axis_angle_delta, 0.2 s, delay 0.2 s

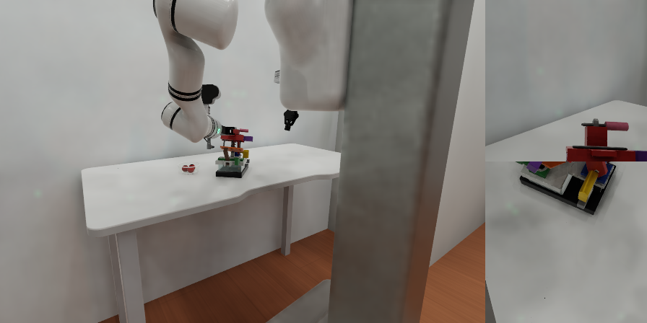R 292 -189 156, 8 21 -97, 94 -35 0, 0. L 269 128 166, 65 -73 -20, -74 -67 3, 0. Camera -428 576 273, 78 -58 -24, -60 -80 0

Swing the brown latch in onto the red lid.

right position: 0.7 4.1 2.6; rotation: 0.11 -0.44 0.89 12.1
left position: -3.0 4.2 -1.7; rotation: 0.25 0.90 -0.35 10.7
